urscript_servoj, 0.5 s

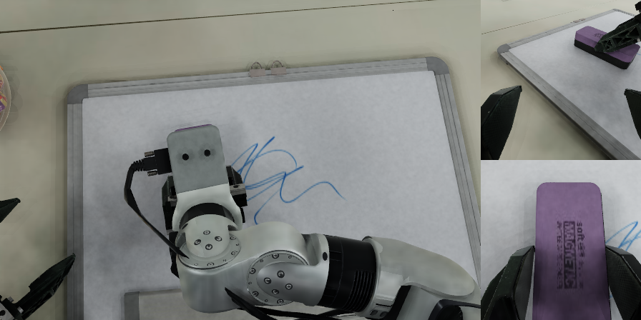R joints -60 -7 58 -2 91 20 -86, 293 61 35, 69 8 -71, 11 -99 -1, 49. L joints 9 41 28 -2 -33 6 -68, 233 225 65, 67 -70 -23, -71 -70 7, 82. Camera 96 29 672, 32 -2 -95, -6 -100 0
servoj([-1.0513, -0.1199, 1.0161, -0.0290, 1.5947, 0.3489, -1.5038]) # right
rq_move(103) # right
servoj([0.1565, 0.7175, 0.4948, -0.0411, -0.5778, 0.1069, -1.1949]) # left
rq_move(0) # left

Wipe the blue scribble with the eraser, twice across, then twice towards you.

servoj([-0.8571, -0.5065, 0.8775, -0.3704, 1.6808, 0.4790, -1.4201]) # right
rq_move(238) # right
